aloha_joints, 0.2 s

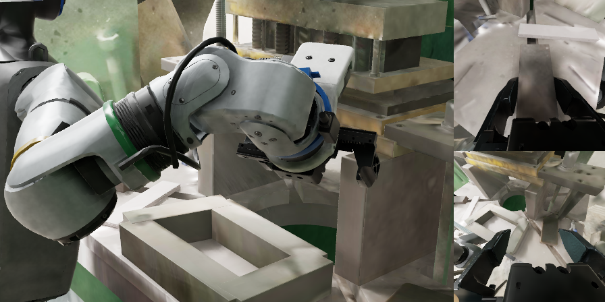R joints 44 -64 -80 -5 42 46 84, 157 -347 202, 72 38 -58, 45 -89 -2, 82. L joints 21 60 23 -11 -25 12 -70, 196 221 15, 38 -69 -62, -87 -50 2, 53. Camera -273 -755 421, 58 75 -32, 79 -61 0
[0.371, 1.046, 0.405, -0.192, -0.435, 0.216, -1.218, 0.65, 0.762, -1.123, -1.397, -0.095, 0.740, 0.801, 1.461, 1.00]

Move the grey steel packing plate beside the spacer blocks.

[0.389, 1.076, 0.468, -0.240, -0.476, 0.269, -1.245, 0.14, 0.762, -1.123, -1.397, -0.095, 0.740, 0.801, 1.461, 1.00]
